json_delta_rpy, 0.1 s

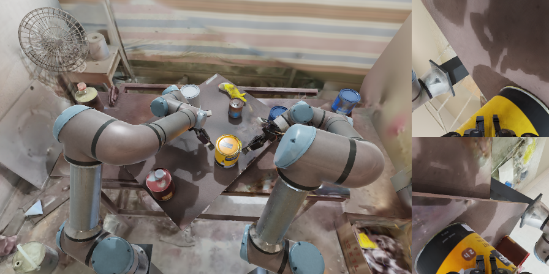R 454 -156 136, -38 77 -51, -71 11 69, 8. L 472 -5 132, -59 -62 -51, 71 -10 -70, 11. Camera -122 34 1061, 57 -1 -82, 2 -100 3

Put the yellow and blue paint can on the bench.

{"right": {"position": {"x": 1.5, "y": 1.6, "z": -2.3}, "rotation": {"roll": -0.3, "pitch": -4.0, "yaw": 0.7}, "grip": 0.56}, "left": {"position": {"x": 0.0, "y": -0.7, "z": -2.1}, "rotation": {"roll": -0.3, "pitch": -4.2, "yaw": 0.7}, "grip": 0.61}}
